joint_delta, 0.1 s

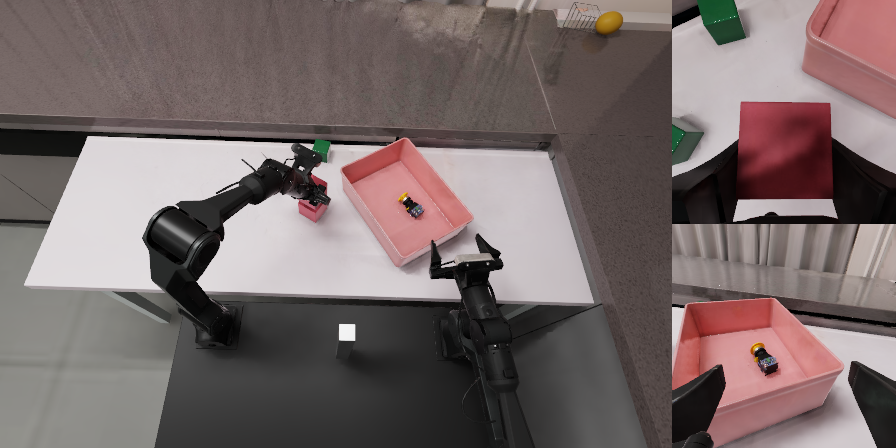R joints 7 -1 2 2 14 -6, 177 -265 169, 97 13 -19, 15 -98 9, 100. L joints -31 96 -60 -6 31 4, 333 85 122, 40 -24 -88, -51 -86 1, 59. Camera -178 21 933, 46 -1 -89, 3 -100 2

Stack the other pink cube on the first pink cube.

L497511503519478499460
